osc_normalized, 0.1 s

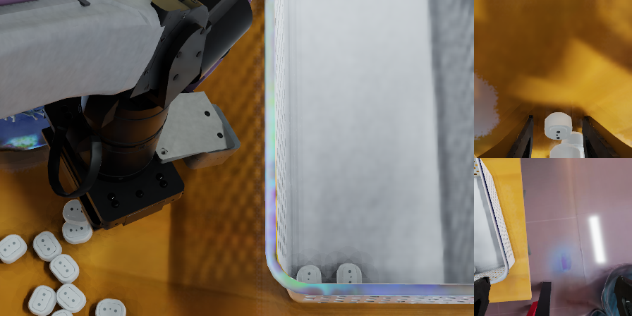R 273 -270 300, 45 1 -89, 2 -100 0, 90. L 226 166 14, -18 18 -97, -70 -71 0, 35. Camera 25 -6 770, 33 10 -94, 29 -96 0

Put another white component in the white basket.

[0.000, 0.000, 0.000, 0.000, 0.000, 0.000, -1.00, 0.000, 0.000, 0.000, 0.000, 0.000, 0.000, 0.25]
